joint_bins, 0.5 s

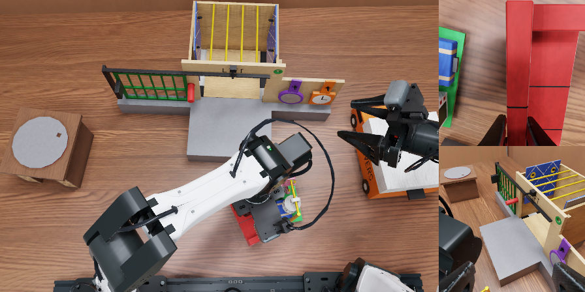R joints -23 75 75 -76 -69 -75, 277 -196 313, 45 82 -36, 88 -48 -1, 59. L joints -56 110 83 -67 5 100, 179 -40 85, -11 0 -99, -40 92 4, 12. Camera 32 31 893, 33 0 -94, -2 -100 0

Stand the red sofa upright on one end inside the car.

128 128 128 128 128 128 165 141 106 153 109 129 70 0
